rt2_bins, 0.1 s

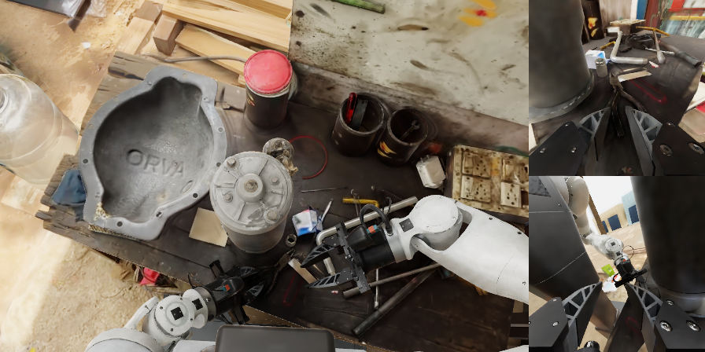R 186 -70 202, -39 88 -27, 89 27 -37, 40. L 192 38 13, 42 -68 -60, -85 -53 0, 25. Camera 94 14 1060, 32 2 -95, 6 -100 0

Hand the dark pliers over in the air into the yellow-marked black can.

0 128 128 128 128 128 128 128 128 128 127 128 128 128 184
